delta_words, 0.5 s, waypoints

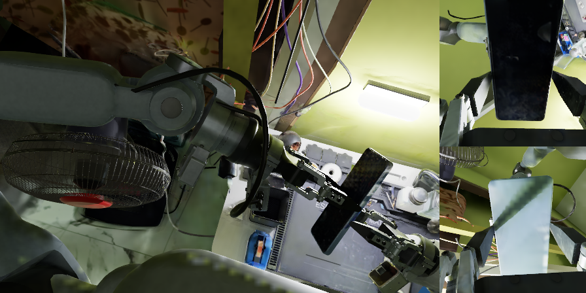R 187 579 94, -86 -32 39, 6 -82 -56, 74. L 187 564 116, 87 32 -38, -6 83 56, 74. Camera 968, 0 94 33, 100 0 0

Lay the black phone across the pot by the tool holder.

R right 4 down 1 near 1 tipaway 0 open 20 L left 2 close 40
